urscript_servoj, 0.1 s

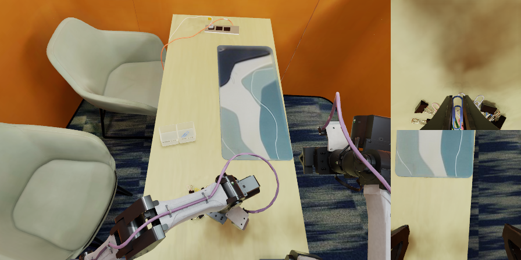R joints -12 75 90 -78 -5 -12, 278 -351 295, 46 0 -89, 2 -100 1, 90. L joints -65 131 108 -67 0 57, 187 -89 47, 0 2 -100, -85 53 1, 9. Camera 24 2 899, 50 -1 -87, -1 -100 1
servoj([-0.2059, 1.3049, 1.5675, -1.3638, -0.0923, -0.2054]) # right
rq_move(0) # right
servoj([-1.1379, 2.2905, 1.8782, -1.1708, -0.0077, 0.9926]) # left
rq_move(229) # left

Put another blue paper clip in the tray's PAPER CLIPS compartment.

servoj([-1.1372, 2.2799, 1.8807, -1.1835, -0.0056, 0.9904]) # left
rq_move(251) # left
